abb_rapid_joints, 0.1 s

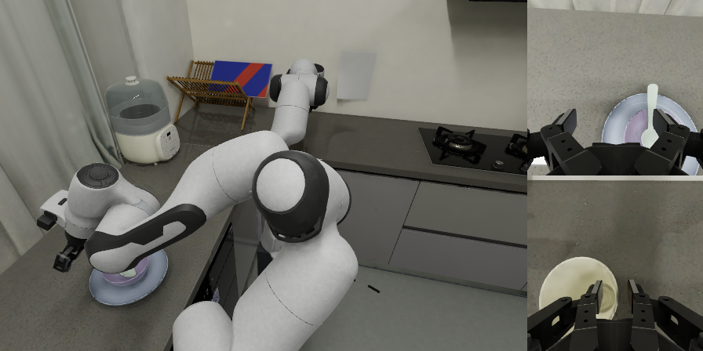R joints -90 46 -1 -76 17 150 -63, 2 -1154 135, 13 -49 -86, -99 -11 -9, 30. L joints 40 -43 -72 -148 -55 151 -37, 466 91 209, 52 -1 -86, 2 -100 3, 85. Camera -114 472 816, 18 -79 -58, -97 -22 0
T_ROB_R: MoveAbsJ [-90.2,45.9,-0.6,-75.8,16.6,150.0,-62.7], vmax, fine, tool0;
T_ROB_R: g_MoveTo 29.6;
T_ROB_L: MoveAbsJ [40.0,-43.1,-71.7,-148.3,-55.1,151.3,-37.3], vmax, fine, tool0;
T_ROB_L: g_MoveTo 84.9;

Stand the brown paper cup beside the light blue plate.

T_ROB_R: g_MoveTo 29.5;
T_ROB_L: MoveAbsJ [40.2,-43.1,-71.7,-148.9,-54.1,150.9,-36.1], vmax, fine, tool0;
T_ROB_L: g_MoveTo 85.0;
